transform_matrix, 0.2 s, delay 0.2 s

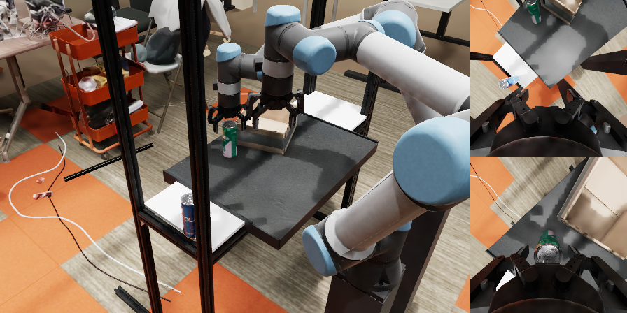R 620 97 109, -1 0 -100, -64 -77 1, 85. L 333 251 317, 2 -1 -100, -66 -75 -1, 85. Camera -193 1030 903, 52 -62 -59, -76 -65 0
right matrix: 0.770 -0.639 -0.007 0.620 -0.639 -0.770 -0.004 0.097 -0.003 0.007 -1.000 0.109; gripper: 0.085
left matrix: 0.750 -0.661 0.020 0.333 -0.661 -0.750 -0.006 0.251 0.019 -0.009 -1.000 0.317; gripper: 0.085

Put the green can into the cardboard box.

right matrix: 0.769 -0.639 -0.001 0.620 -0.639 -0.769 0.002 0.096 -0.002 -0.001 -1.000 0.111; gripper: 0.026
